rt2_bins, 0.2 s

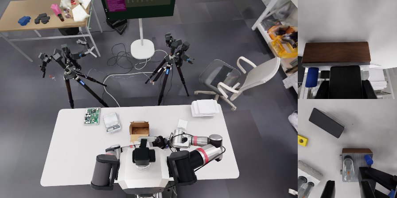R 171 -246 133, 0 1 -100, -30 96 1, 33. L 196 -184 73, 22 -69 -69, 95 30 0, 42. Camera 8 -41 1442, 42 -1 -91, -4 -100 -1

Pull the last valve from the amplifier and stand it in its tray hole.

0 127 128 117 128 128 128 161 128 128 128 128 128 128 255
